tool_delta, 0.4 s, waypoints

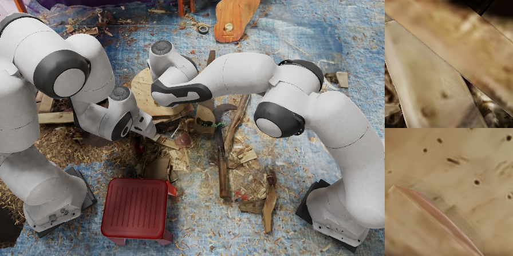R -104 1002 662, -4 100 5, -45 -6 89, 63. L -229 1071 520, 0 100 1, 92 1 -39, 76. Camera 1115, 1 90 45, 100 -1 0

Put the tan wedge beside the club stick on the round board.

R500500500500500500494 L498500500500499500502
